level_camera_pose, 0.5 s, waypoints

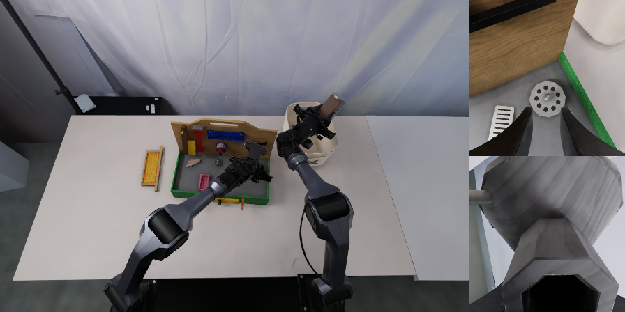R 333 714 569, 72 11 69, -69 -4 72, 40. L 94 864 426, 30 82 49, 86 -1 -51, 25. Camera 988, 2 88 48, 100 -2 0
R583679392572511569431496572040 L523716357530582549586499449025

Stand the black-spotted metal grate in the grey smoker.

R583679392572511569431496572000 L527726362530582549586499449024
